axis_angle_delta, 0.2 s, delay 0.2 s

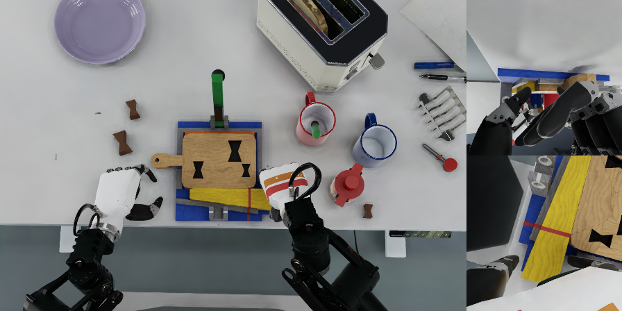R 355 -97 53, -10 35 -93, 96 29 0, 51, tips -52 98 198, -57 167 213, -54 106 159, -75 108 152, -95 111 146. L 371 122 36, 26 -78 -57, 95 32 1, 32, tips 34 110 188, 38 174 197, 42 129 142, 58 138 132, 77 145 123. Camera 166 -37 1260, 22 1 -97, 3 -100 0

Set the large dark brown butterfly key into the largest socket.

right position: 0.2 -0.1 0.7; rotation: 0.26 -0.96 -0.05 0.3; gripper: 5.7; thumb: 0.0 0.1 0.0
left position: 3.3 4.1 1.7; rotation: -0.72 -0.27 0.64 2.6; gripper: 6.1; thumb: -0.1 -1.0 0.0; index: -0.1 1.0 0.0; ring: 0.0 0.0 0.0
